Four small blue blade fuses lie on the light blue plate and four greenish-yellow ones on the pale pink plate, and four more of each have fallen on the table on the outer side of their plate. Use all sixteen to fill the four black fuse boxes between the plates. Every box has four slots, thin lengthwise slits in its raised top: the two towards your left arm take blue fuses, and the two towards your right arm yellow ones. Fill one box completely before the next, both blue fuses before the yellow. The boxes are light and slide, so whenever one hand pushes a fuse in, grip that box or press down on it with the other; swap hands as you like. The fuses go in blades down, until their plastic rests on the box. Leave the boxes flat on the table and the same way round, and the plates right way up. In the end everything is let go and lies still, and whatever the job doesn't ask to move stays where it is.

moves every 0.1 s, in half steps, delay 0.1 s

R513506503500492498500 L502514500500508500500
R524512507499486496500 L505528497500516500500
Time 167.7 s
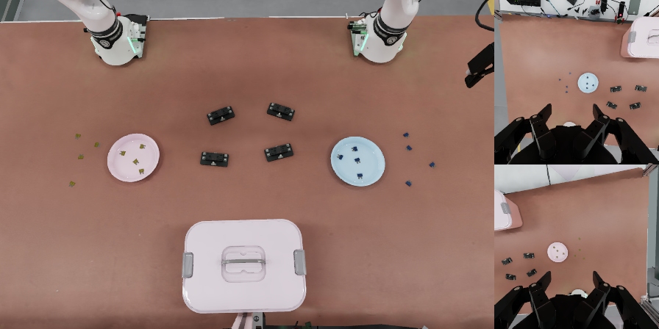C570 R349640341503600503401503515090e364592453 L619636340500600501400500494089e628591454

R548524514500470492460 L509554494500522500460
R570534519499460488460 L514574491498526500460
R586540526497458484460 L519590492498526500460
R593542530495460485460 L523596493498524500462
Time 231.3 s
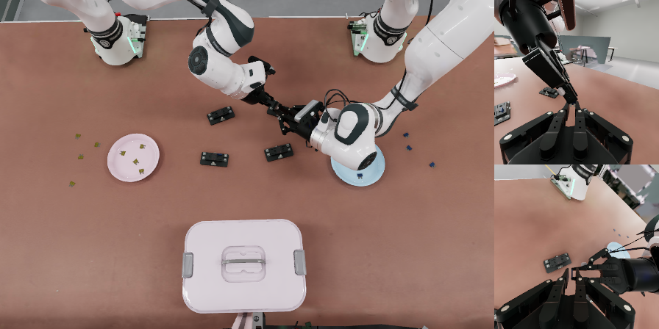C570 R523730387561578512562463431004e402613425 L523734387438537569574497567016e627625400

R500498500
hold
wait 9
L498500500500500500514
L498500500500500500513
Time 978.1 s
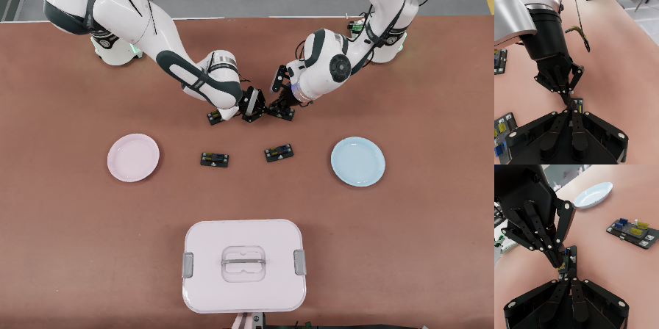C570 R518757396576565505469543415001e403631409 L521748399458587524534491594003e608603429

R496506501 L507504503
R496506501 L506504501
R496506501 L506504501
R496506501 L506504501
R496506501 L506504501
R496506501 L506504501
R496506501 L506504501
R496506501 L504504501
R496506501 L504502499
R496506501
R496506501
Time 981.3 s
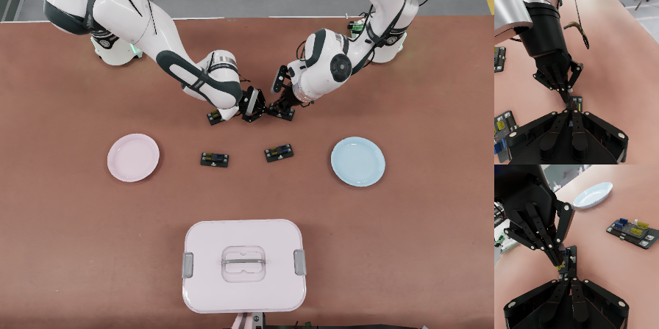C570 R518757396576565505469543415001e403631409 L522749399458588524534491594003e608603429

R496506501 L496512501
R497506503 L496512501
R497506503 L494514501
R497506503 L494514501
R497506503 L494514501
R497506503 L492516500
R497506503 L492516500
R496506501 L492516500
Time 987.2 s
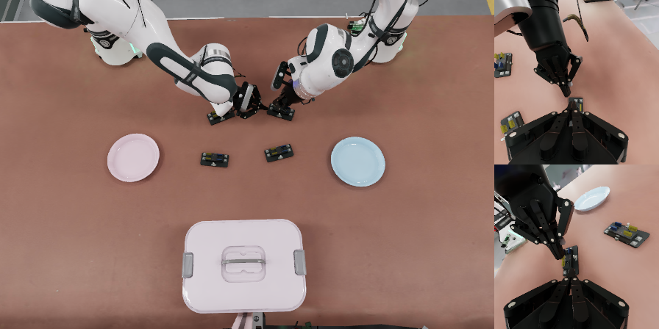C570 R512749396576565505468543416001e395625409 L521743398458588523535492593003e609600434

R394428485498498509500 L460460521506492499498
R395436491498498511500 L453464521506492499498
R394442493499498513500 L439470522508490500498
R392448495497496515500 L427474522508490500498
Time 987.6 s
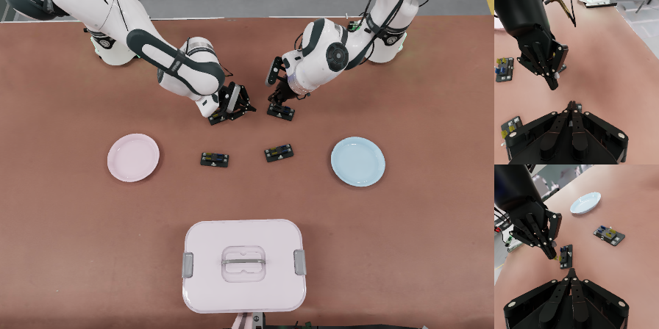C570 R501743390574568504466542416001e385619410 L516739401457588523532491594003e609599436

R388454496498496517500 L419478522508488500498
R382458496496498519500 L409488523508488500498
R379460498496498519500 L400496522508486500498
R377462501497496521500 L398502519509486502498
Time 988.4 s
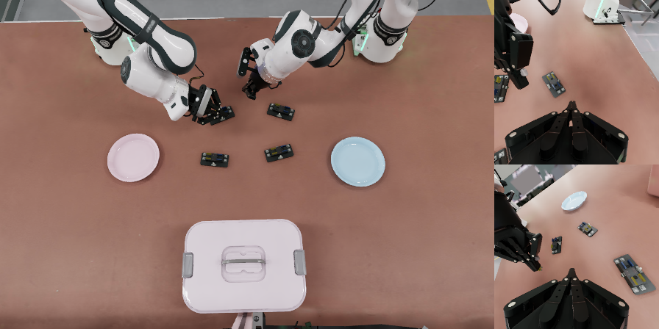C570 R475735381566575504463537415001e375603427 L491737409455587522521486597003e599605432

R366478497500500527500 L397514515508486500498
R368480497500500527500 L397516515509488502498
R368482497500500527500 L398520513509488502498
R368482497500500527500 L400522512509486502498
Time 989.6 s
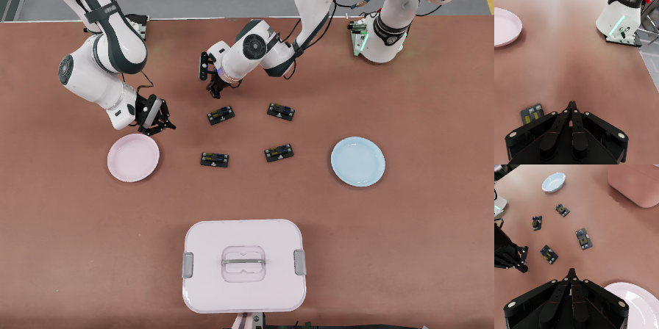C570 R433729366549587502458525413001e375593449 L460749417451584522506478597003e578622428

R394488510504504528500 L476516493504490501498
R407488513504504526500 L482510494504492501498
R424490519503504524500 L486504493504492501498
R433490521505504523500 L487500495504494501498
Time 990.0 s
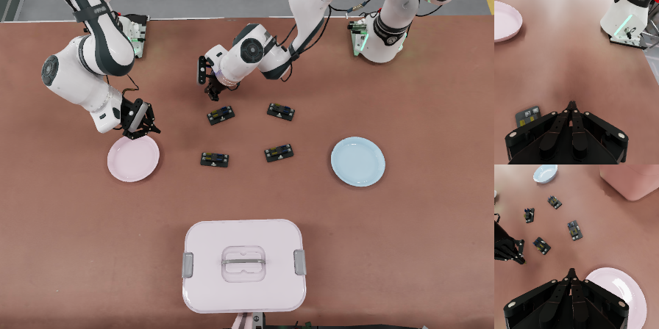C570 R422729363543590501456522413001e375593451 L458752417451584522503477597003e576624427

R437490522505504523500 L487496495504494501498
R440490524505504521500 L487494495504494501498
R443488521505504521500 L487494495504496501498
R445488520504504520500 L487494497
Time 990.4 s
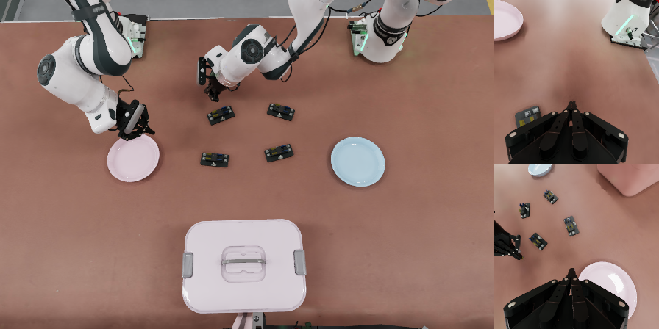C570 R419729362539592501456520413001e375593452 L458752417450584521503477597003e576625427

R452488523504504520500 L489496496
R454488523503504522500 L489496496
R451488521504504526500 L489496496
R454488523504506526500 L489496496
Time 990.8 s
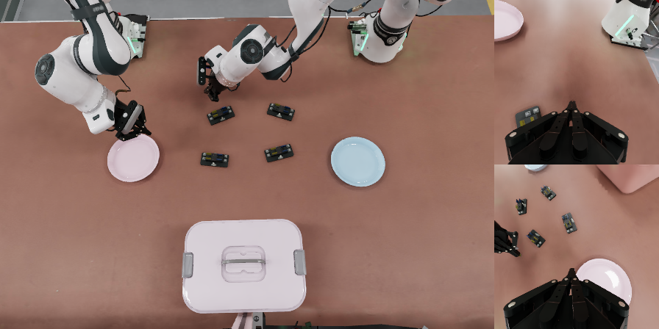C570 R416729362535594501456518412001e375593452 L458752416450584521503477597003e576625427

R460488521503506522500 L489496496
R464488522502506518500 L489496498
R468488522503504516500 L494498499
R468490523503504516500 L497498503
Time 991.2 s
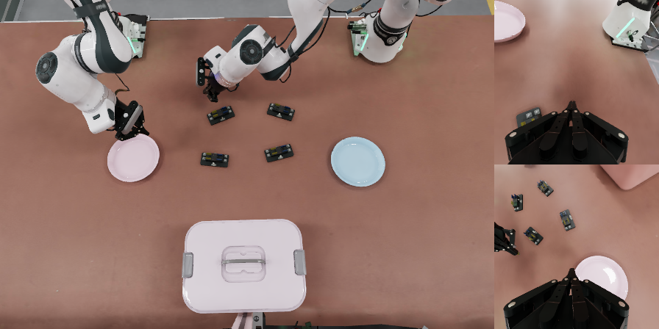C570 R415728361532595501455516412001e375592453 L457751416450584521502476597003e576625427

R468490523503506516500 L499498504
R468490523503506514500 L499498504
R468490523503506514500 L499496504
R468490523503504514500 L499498504
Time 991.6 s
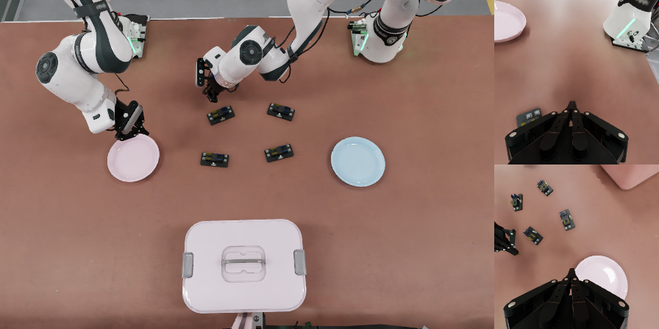C570 R415728361532595501455516412001e375592453 L457752415450584521501476597003e575626427

R468490523503504514500 L501498504
R468490523503504514500 L501498506
R468490523503504514500 L501498506
R468490523503504514500 L501498504
R470490521501504514500 L501498504
R477490515499504513500 L501498504
R484492510498502509500 L501498504
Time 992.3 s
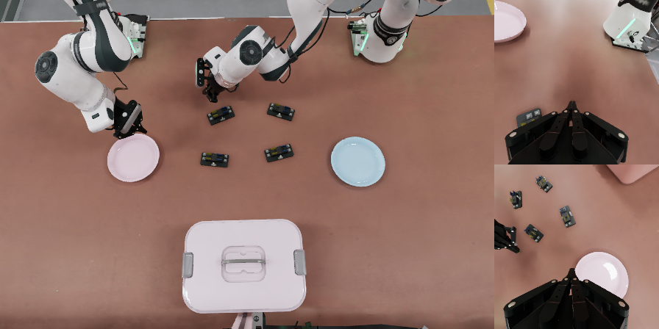C570 R412728364529596503453517413001e376592455 L457752415450584521501476597003e575626427

R489492505497502507500 L501496504
R490494502 L501496504
R490496500 L501496504
R492496500 L501498504
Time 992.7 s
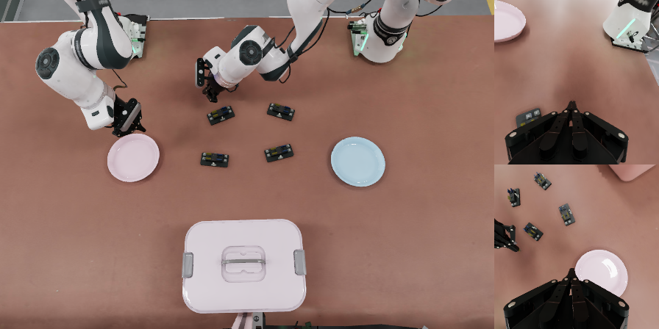C570 R412727364527596503452516414001e377592457 L456751416450584522501476597003e575626427

R492496500 L501498504
R492496500
R492496500
R492496500
R494496499
R496496499
R498496500
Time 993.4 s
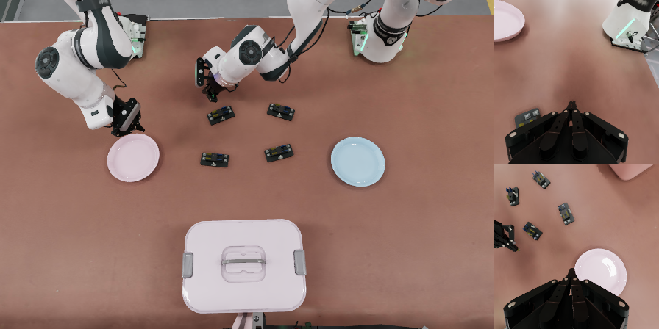C570 R411727364526596502452515414001e378592457 L456751416450584522501475597003e575626427

hold
hold
hold
L502506500
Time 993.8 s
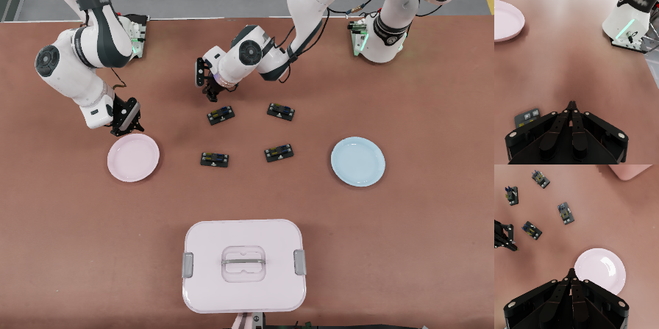C570 R411727364526597502452514414001e378592458 L456751416450584522501475597003e575626426

L502512500
L502518500
L500522500
L500522500
L498520498
L495516497
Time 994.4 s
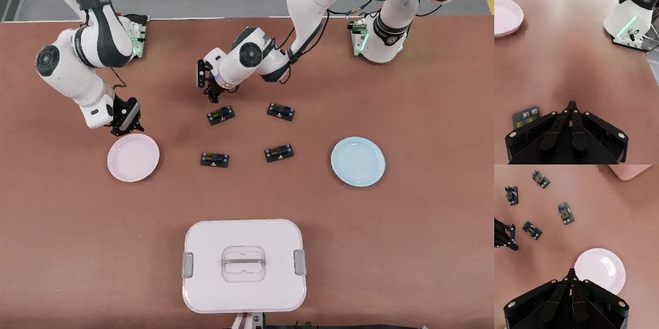C570 R411727364526597502452514414001e378592458 L457754417451584523501474597003e575627426

L493512495
L493510495
L493508495
L495508495
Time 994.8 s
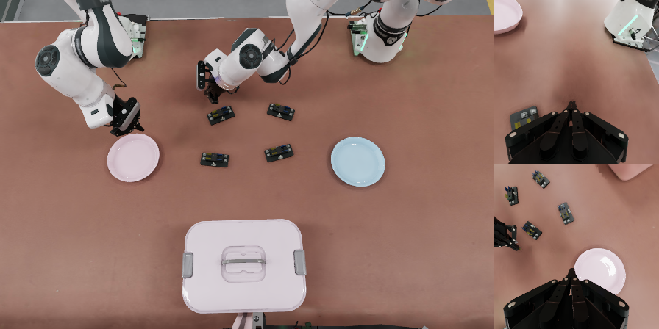C570 R411727364526597502452514414001e378592458 L457755417451584523501473596003e575627425

L495508495
L495506495495500503538
L495506495495500503538
L495506495495500503537
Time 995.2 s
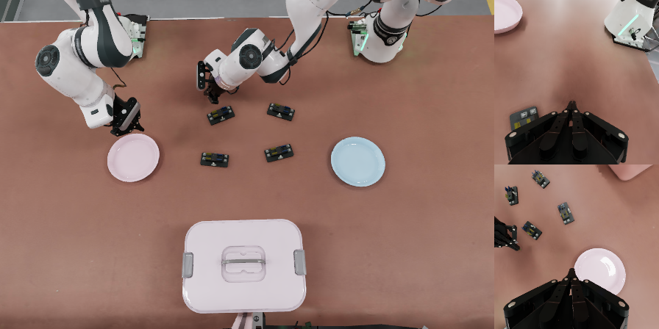C570 R411727364526597502452514414001e378592458 L457755416451584523500474596009e575628425

L497506497497500503525
L497508497497500503513
L498508498
L498506498
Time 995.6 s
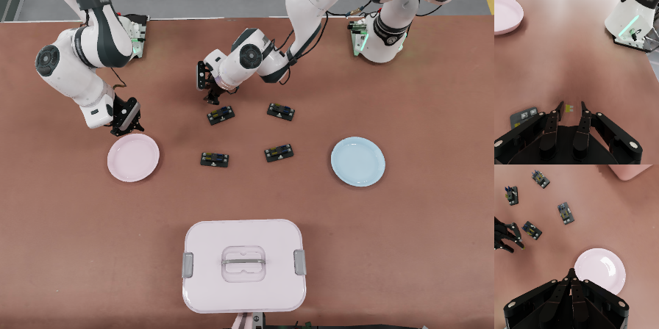C570 R411727364526597502452514414001e378592458 L457755416450584523500474597040e575628425

L499504496
L499502496
L499502496
L499502496
L499504496
L500504498
L500494500
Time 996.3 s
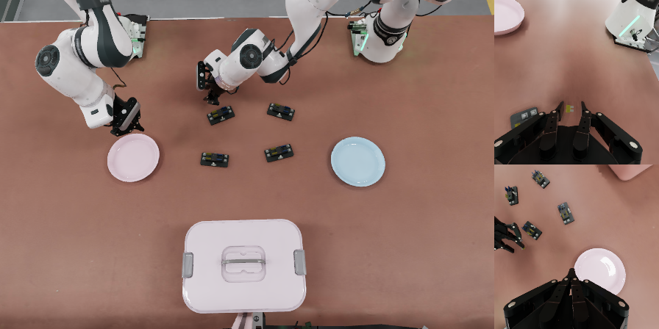C570 R411727364526597502452514414001e378592458 L457755416450583522500474597040e574628425

L500484500
L500468500
L502454498
L504440499
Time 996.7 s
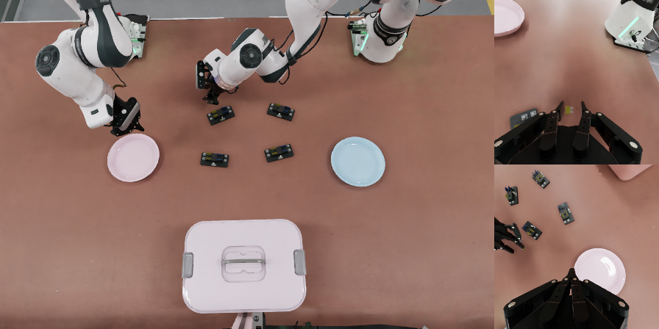C570 R411727364526597502452514414001e378592458 L456754416449583522500474597040e575628425

L508434500
L513430503
L518432506
L522450505501500494500
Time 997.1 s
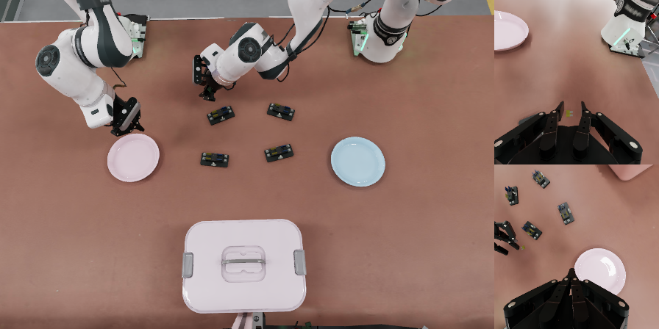C570 R411727364526597502452514414001e378592458 L453745415447582522502476597040e576624427

L526470506501500494500
L528486506500500492500
L530496506500500492500
L528498504500500492500
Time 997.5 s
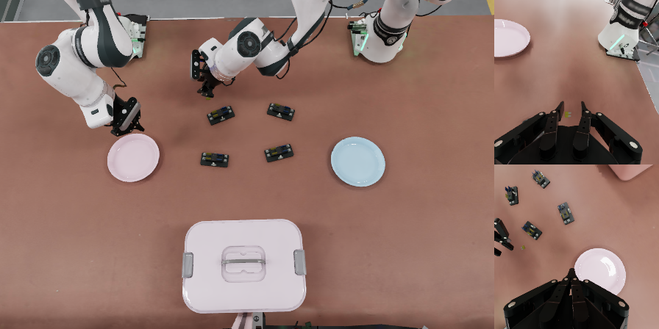C570 R411727364526597502452514414001e378592458 L453742416447582522502475597040e578622428

L525496503501500494500
L525496501499500494500
L525494501499500494500
L523494503499500494500
L523494503499500494500
L523494503499500494500
L523494503499500494500
L523494503499500494500
L521494503499500494500
L516494500
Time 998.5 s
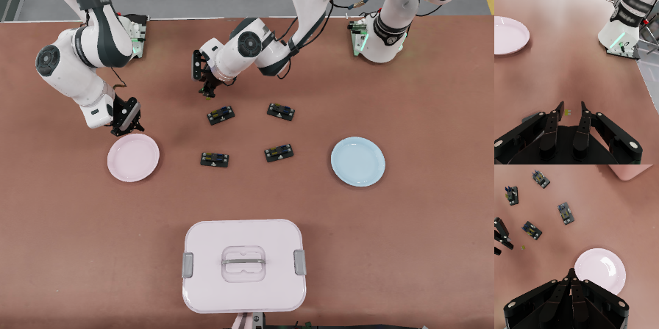C570 R411727364526597502452514414001e378592458 L455742416448583522502475597040e578621428

L511494502
L504498501
hold
hold
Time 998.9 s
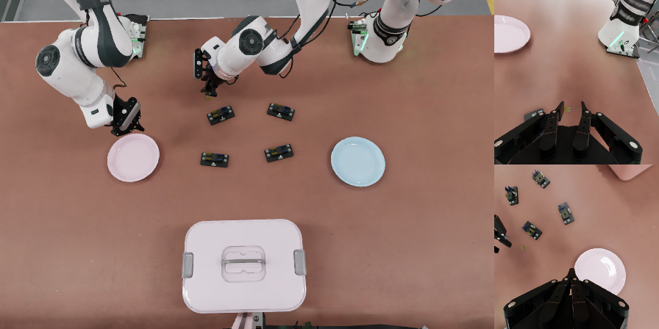C570 R411727364526597502452514414001e378592458 L456741416449583522501476597040e579620429

hold
R508502508503512503500 L500492500496504501500
R517504519506524507500 L502484500495508503500
R535508537508534508535 L509468494487516507478
R547512553507538513535 L516458490482524510478
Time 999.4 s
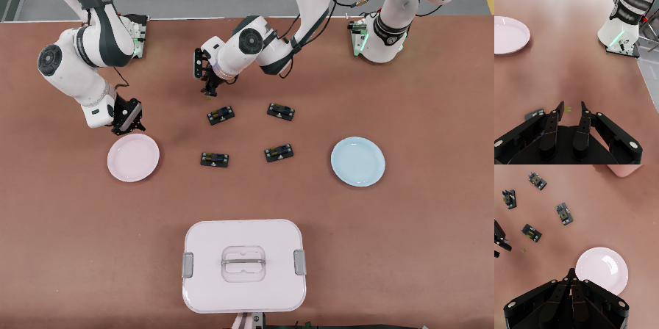C570 R413727366525597502443516419002e379592459 L457740416449584521503477597040e580618429

R556514565505536513533 L529452483480528511479
R559516571505534513520 L540454477480528513494
R552514566503528512507 L541460474482524510500
R551514564502526510500 L547466471482524510500
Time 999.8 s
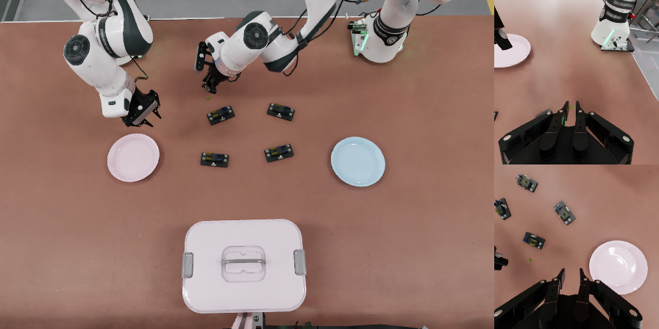C570 R421730375520598502430516430035e382592464 L460734413448583520514486598018e584615429

R553516564502526508500 L547470471482522510500
R558518567502528508500 L547472471482524510500
R543512548501520506500 L532478478488518509500
R545514547501518506500 L534480476486516509500
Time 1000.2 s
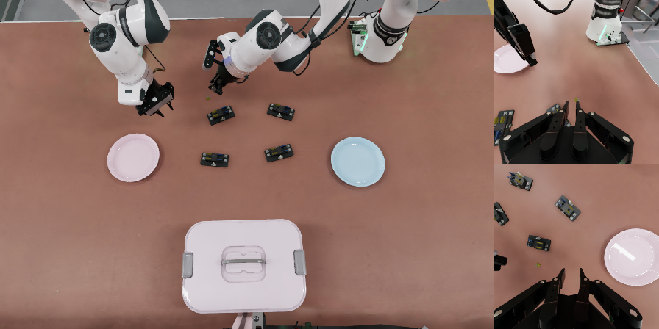C570 R429733385516599501420514441035e386593469 L467730408448583519525493597018e591611428

R548516549501520506500 L534480476486518511500
R560520558501524506500 L539478473484520512500
R549516546501518504500 L530480477488516511500
R552518550501518504500 L533480472486514511500
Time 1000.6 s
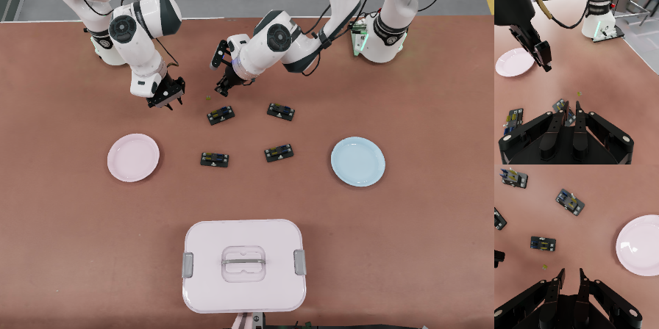C570 R436735393512599501414511451035e388593472 L473729405447583519533500594018e596609427

R552520550501520504500 L533478472486516511500
R562526558501524504500 L538476469484518512500
R550520542501518504500 L527478475488512511500
R553524544503518503500 L531478475486514511500
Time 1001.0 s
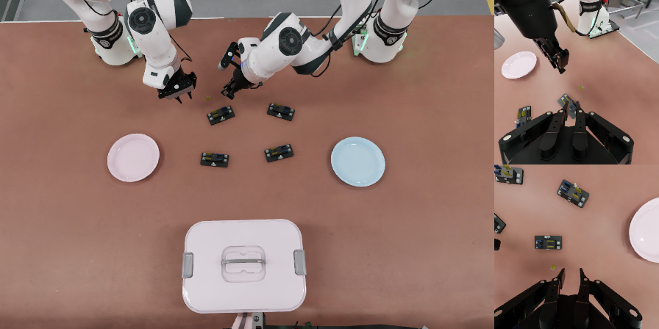C570 R444739403509600499408508462035e391594474 L479728400446582518541507591018e601607425

R554528541503520503500 L531478475485516514500
R561534546503522503500 L535478472483518514500
R567536544503524503500 L538478467483518514500
R570532540504522501500 L534478468482516512500
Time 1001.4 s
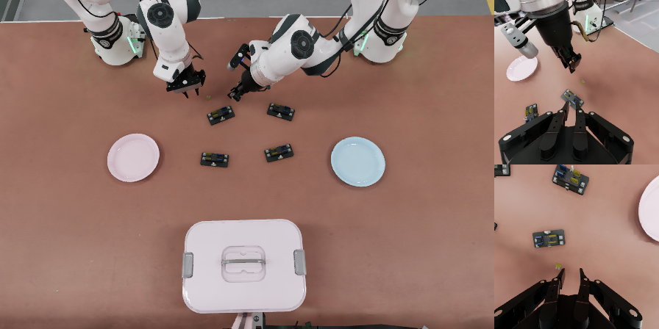C570 R448746411504600498403503475035e395596475 L485727396445582517549515586018e606606424

R568522528504520499500 L526478472482514512500
R562510511503516497500 L516478480486512511500
R556508502502516498500 L509480484486512511500
R551508497500516498500 L505480485486512511500
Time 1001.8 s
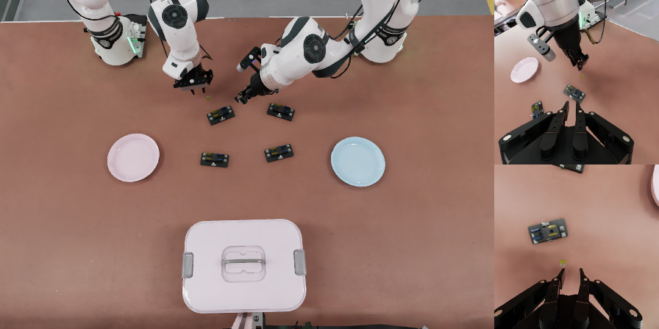C570 R451751416502600500401502485035e401598475 L490726393444581516555521581018e610605423

R551508497500516500500 L503480485486510511500
R549506497500514500500 L501480485486510511500
R551504499500512500500 L501480485488508511500
R551498497500508498500 L497480486490506510500
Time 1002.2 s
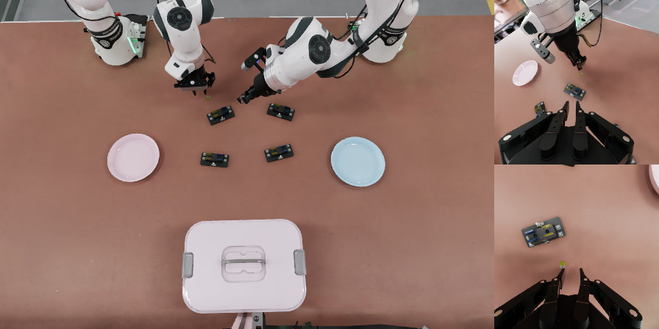C570 R452754417499600499400499494035e405601478 L492726392444581516559526577018e613605423

R551500497502508498500 L497480486487510513500
R548500495502510498500 L495482485481516515500
R548498495503510495500 L493482487483514514500
R548494495503506495500 L491484488489510513500
